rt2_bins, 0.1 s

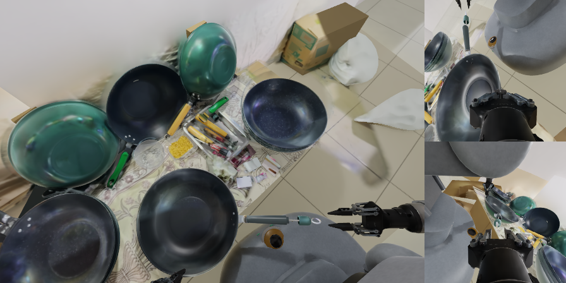R 118 -149 139, 49 83 -28, 79 -28 55, 35. L 221 290 73, 13 -65 -75, -70 48 -54, 3. Camera 271 168 746, 35 -22 -91, -51 -86 1

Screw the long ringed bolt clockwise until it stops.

0 127 128 128 128 128 127 165 128 128 128 128 128 128 255
